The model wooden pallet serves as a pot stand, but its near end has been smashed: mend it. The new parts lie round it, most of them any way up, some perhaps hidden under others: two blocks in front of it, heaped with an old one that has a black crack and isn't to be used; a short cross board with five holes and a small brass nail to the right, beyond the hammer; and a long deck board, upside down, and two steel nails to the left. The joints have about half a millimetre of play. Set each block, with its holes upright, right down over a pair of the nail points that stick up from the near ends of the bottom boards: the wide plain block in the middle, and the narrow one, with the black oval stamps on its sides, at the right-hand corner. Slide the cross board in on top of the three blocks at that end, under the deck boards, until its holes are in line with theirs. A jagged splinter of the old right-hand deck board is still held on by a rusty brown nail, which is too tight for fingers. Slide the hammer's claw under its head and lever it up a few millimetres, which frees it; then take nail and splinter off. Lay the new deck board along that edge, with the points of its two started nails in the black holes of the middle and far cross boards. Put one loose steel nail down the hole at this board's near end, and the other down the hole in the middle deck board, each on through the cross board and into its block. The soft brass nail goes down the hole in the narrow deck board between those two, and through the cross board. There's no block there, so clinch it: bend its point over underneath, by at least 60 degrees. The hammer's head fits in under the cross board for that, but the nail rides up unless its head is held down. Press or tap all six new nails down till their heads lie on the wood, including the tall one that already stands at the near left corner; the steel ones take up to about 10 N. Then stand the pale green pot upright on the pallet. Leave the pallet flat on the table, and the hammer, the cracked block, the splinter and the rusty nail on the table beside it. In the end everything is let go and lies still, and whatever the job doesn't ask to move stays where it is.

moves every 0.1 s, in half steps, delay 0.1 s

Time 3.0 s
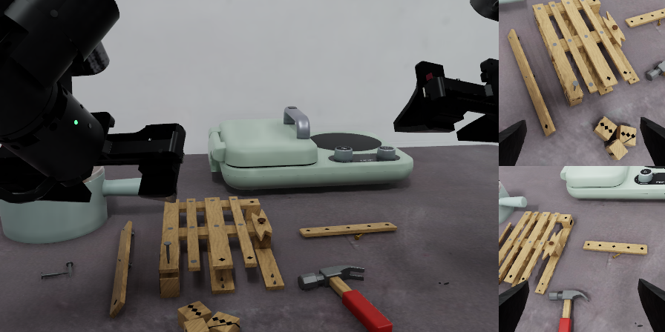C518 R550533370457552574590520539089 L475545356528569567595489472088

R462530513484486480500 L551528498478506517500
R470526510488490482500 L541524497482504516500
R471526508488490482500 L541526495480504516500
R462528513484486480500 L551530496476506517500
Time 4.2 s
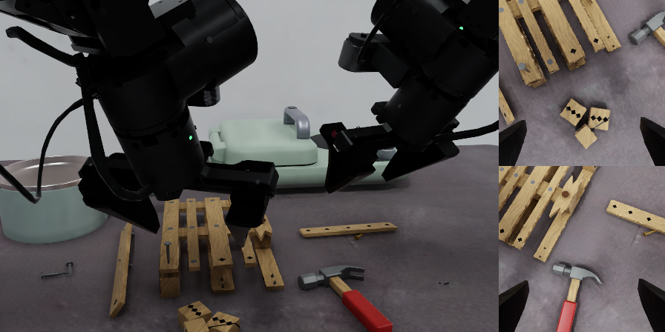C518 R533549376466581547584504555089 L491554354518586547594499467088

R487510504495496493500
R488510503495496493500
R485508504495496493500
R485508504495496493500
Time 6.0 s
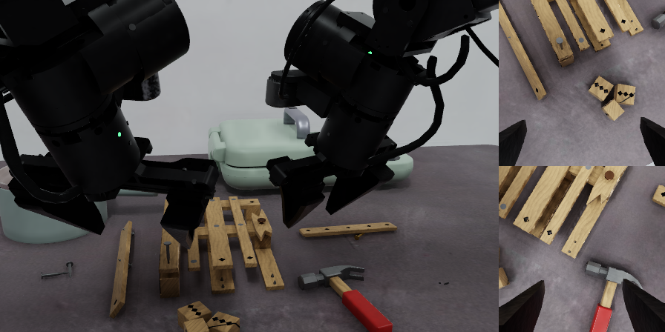C518 R519558371473590534580501560059 L477551348517586549595499468088

R469516486497506496500 L455498472
R469518486495506495490 L455502470496504503500
R462522483495504493490 L446498465
R453528474493504493495 L434496460
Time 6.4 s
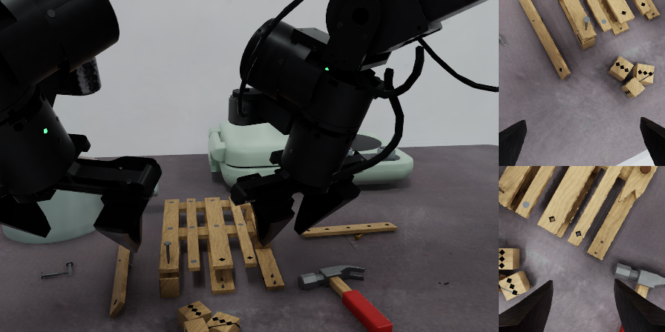C518 R512561368475592531581502559049 L468550344517586549595499468088

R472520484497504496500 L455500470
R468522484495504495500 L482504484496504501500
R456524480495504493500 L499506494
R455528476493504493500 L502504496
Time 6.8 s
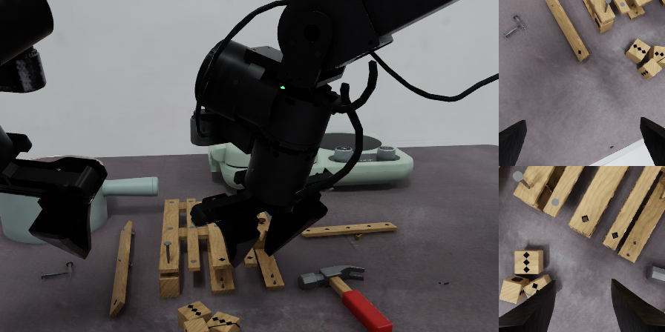C518 R502566363478594526581502559044 L459549339516586548595500468088

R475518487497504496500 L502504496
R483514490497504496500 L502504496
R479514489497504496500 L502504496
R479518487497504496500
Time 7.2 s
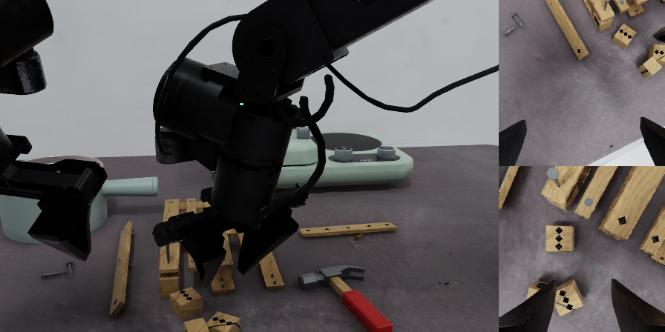C518 R496569360481595524581502558044 L459549339516587547595500468088

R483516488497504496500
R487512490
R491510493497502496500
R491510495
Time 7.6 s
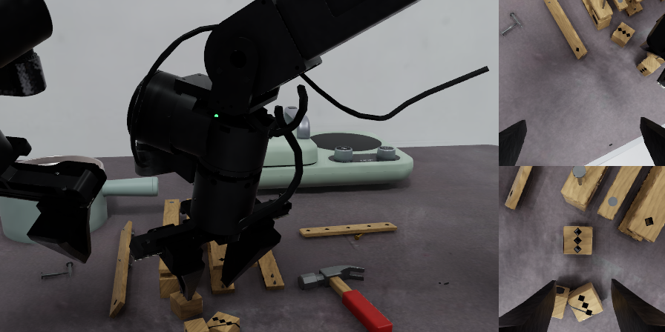C518 R492571358482596522582502558044 L459549338517587547594499467088

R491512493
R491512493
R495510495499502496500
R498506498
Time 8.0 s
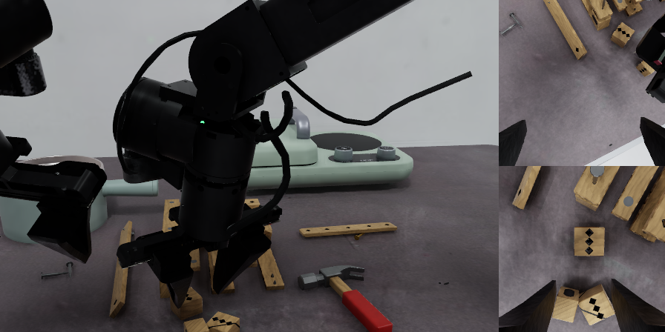C518 R490573356483596521582502558044 L459549338517587547594499467088

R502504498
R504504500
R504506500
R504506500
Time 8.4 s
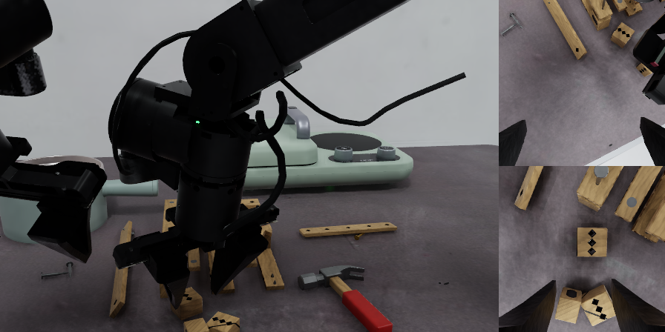C518 R489573356484597521582501558044 L459549338517587547594499467088

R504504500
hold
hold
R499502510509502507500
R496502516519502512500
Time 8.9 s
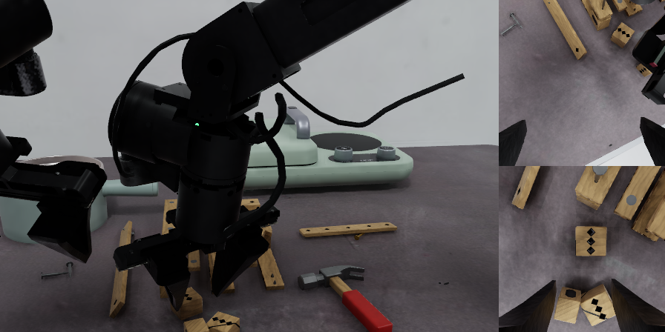C518 R490573356485597520582501557044 L459549338517587547594499467088

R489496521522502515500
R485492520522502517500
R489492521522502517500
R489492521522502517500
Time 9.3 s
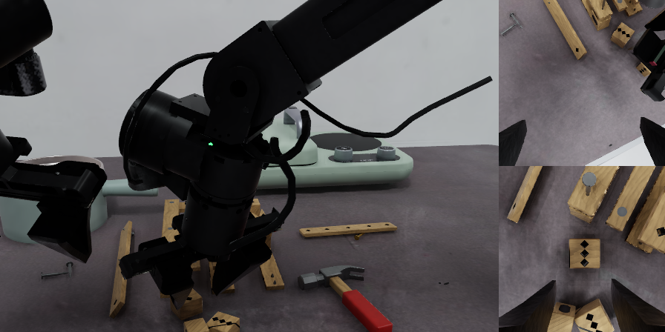C518 R489575359479593531583500556044 L459549338517587547594499467088

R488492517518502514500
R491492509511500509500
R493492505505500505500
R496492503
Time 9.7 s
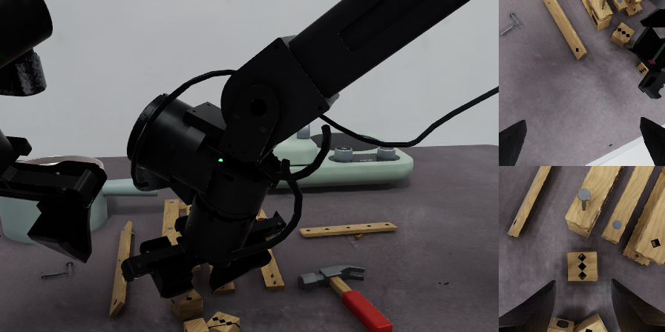C518 R488575361473587540583501555044 L459549338517587547594499467088

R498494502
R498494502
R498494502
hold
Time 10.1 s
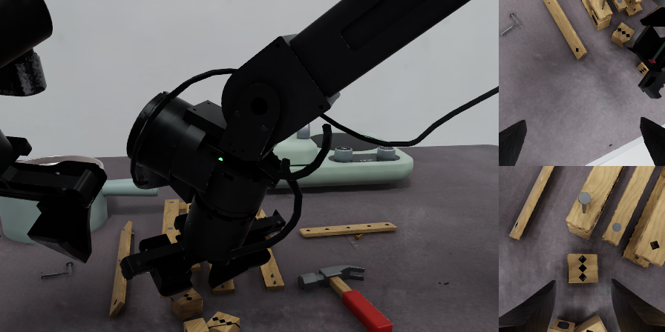C518 R488574361472587541584501555044 L459549338517587547594499467088

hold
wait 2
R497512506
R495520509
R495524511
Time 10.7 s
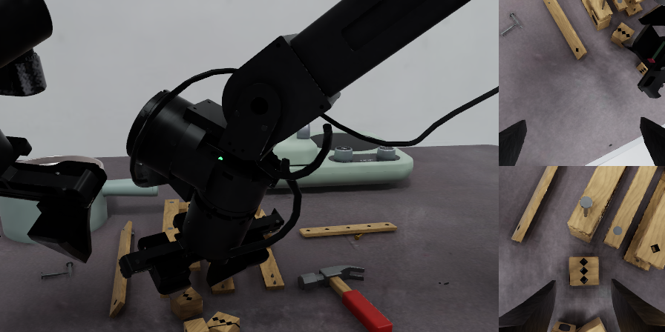C518 R487574362471586541583501555044 L459549338517587547594499467088

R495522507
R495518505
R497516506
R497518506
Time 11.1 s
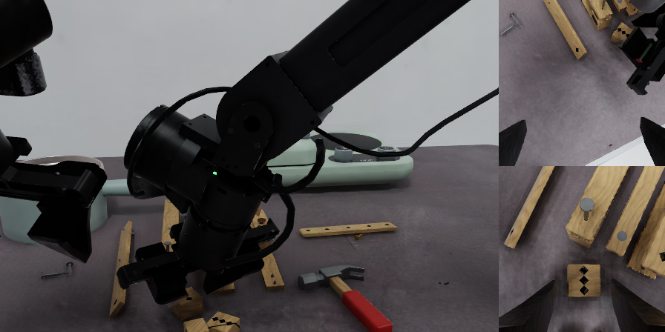C518 R486577363472586542583501555044 L459549338517587547594499467088

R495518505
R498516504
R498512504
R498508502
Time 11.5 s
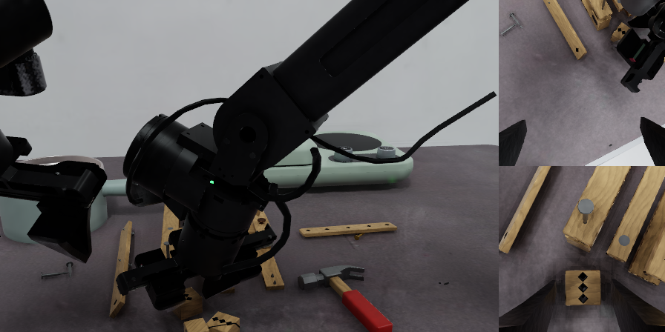C518 R486579365472586542583500555044 L459549338517587547594499467088

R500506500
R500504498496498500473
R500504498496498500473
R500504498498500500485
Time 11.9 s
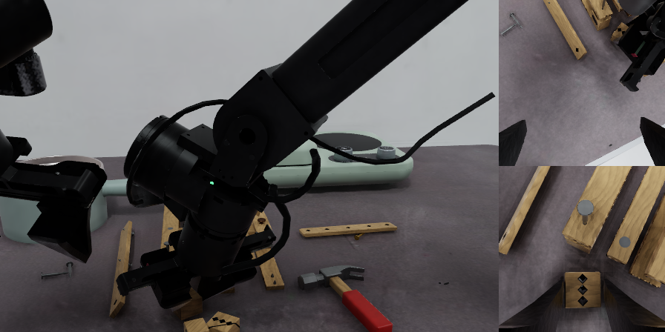C518 R486580365472586541583501555030 L459549338517587547594499467088

R500504498500500500491
R500502500500500500491
R500502500500500500491
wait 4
R504472499500502500490
R506442499498504500490
R531438498500518500490
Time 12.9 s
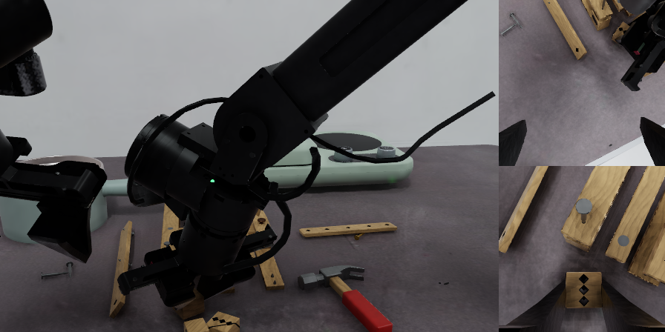C518 R486578365472587541583501555027 L459549338517587547594499467088

R553452496500532500490
R573484495500542498490
R577498495500544498490
R571506499502542500490
